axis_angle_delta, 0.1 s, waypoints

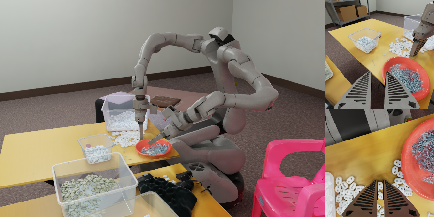R 493 29 15, 0 1 -100, 29 96 0, 14. L 517 310 125, 52 -56 -65, -73 -68 0, 39. Camera 974 1683 822, -33 -88 -34, -94 35 0

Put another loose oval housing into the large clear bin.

right position: 0.0 -0.1 2.6; rotation: -0.97 0.01 0.26 0.4; gripper: 0.8
left position: 0.0 0.0 0.0; rotation: 0.07 0.55 0.83 0.2; gripper: 4.0
